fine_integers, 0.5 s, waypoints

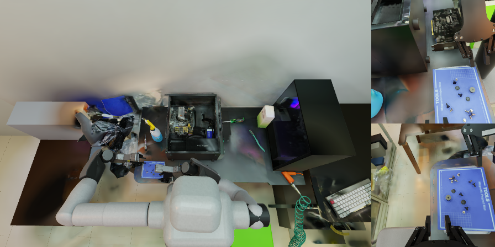R 195 214 93, -9 70 -71, 99 -3 -15, 23. L 299 334 94, 8 -64 -76, -99 3 -13, 23. Camera 33 35 1282, 41 2 -91, 1 -100 -2
19488,21374,9282,-18006,-16496,-5831,2296,29886,33360,9442,17831,-19224,7885,2286

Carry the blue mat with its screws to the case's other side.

19430,21428,8719,-18007,-16485,-5830,2197,29812,33509,8420,17824,-19207,7918,2199
